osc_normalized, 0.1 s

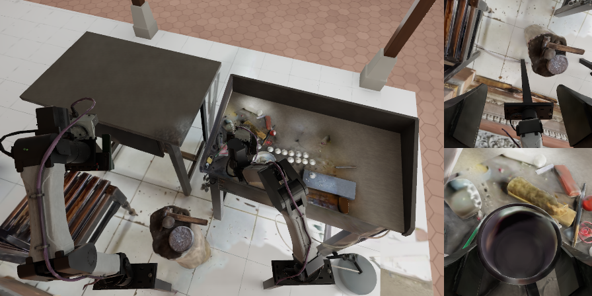R 539 -136 45, 94 -24 -23, -23 -97 9, 76. L 275 347 317, 48 -2 -88, -1 -100 1, 87. Camera -83 -22 987, 52 -1 -85, -2 -100 0

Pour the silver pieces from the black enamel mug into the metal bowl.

[-0.002, -0.001, -0.004, 0.004, -0.002, -0.003, 0.22, 0.000, 0.000, 0.000, 0.000, 0.000, 0.000, -1.00]
